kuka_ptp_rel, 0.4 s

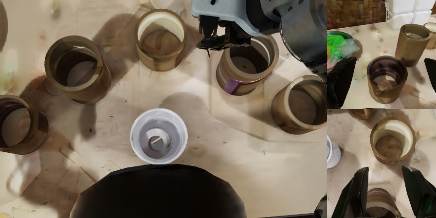R joints -75 -50 36 1 18 52 75, 322 -67 163, 9 57 -81, 99 -17 -1, 37. L joints 11 17 78 -42 -22 49 -82, 157 283 181, 91 -33 -25, -34 -94 2, 82. Camera 112 6 710, 17 -1 -99, -6 -100 0

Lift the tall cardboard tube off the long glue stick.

R: PTP_REL {A1 -2.45, A2 3.62, A3 1.94, A4 -0.83, A5 -0.06, A6 3.66, A7 -1.60}
R: GRIP(37.6)
